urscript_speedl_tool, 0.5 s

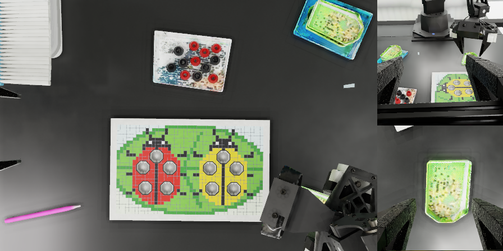R 205 691 -125, -3 100 -2, 34 3 94, 58. L -177 452 1, 100 4 0, 0 -1 -100, 59. Camera 730, 1 100 1, 100 -1 0

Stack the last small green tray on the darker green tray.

speedl(in_tool([-0.001, 0.001, 0.021, -0.03, -0.01, -0.02]), a=5) # right
rq_move(2) # right
speedl(in_tool([0.000, 0.000, 0.000, 0.00, 0.00, 0.00]), a=5) # left
rq_move(0) # left
